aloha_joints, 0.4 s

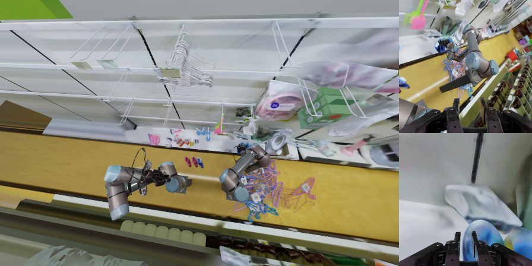R joints 46 12 91 -234 -54 -219, 594 -441 290, 79 6 -61, 13 -99 7, 21. L joints 33 -169 115 -77 -112 -214, 53 253 1131, 0 -71 -71, -51 -61 61, 36. Camera 81 2 1898, 37 10 -92, 11 -99 -6
[0.575, -2.950, 2.012, -1.336, -1.961, -3.738, 0.42, 0.810, 0.211, 1.585, -4.093, -0.938, -3.814, 0.24]

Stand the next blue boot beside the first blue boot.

[0.575, -2.950, 2.012, -1.336, -1.961, -3.738, 0.42, 0.815, 0.210, 1.586, -4.090, -0.944, -3.815, 0.00]
